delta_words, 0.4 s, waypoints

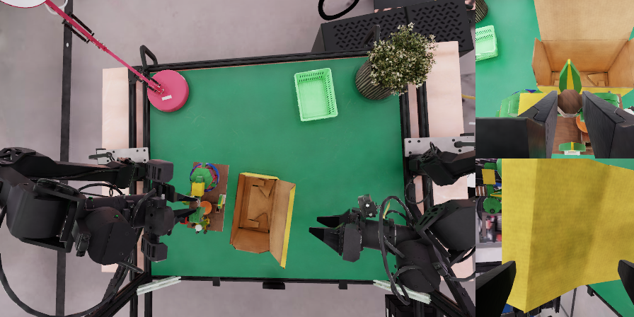R 110 588 -128, -93 37 8, 37 92 9, 78. L -159 498 -74, 66 75 0, -10 8 -99, 18. Camera 854, -12 99 4, 99 12 0

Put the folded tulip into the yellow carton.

R right 9 down 18 near 6 tipnear 4 cw 3 tipleft 2 open 1 L right 5 up 4 near 22 tipaway 1 cw 1 close 18
